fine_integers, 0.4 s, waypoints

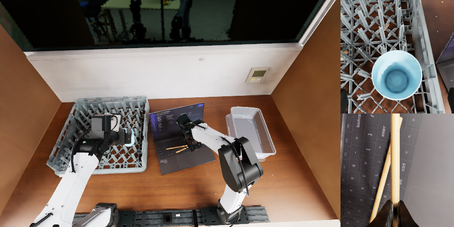R 331 -146 78, 22 -17 -96, -91 -40 -14, 7. L 330 214 231, 67 -8 -74, -10 -100 2, 92. Camera -62 -15 852, 63 -1 -78, -4 -100 -2
33051,-14568,7768,25710,-17118,4413,654,32954,21422,23061,28756,-1238,11078,9188

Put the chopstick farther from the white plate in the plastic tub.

35112,-29453,16767,29222,-10192,4345,0,32936,21424,23014,28761,-1253,11075,9252
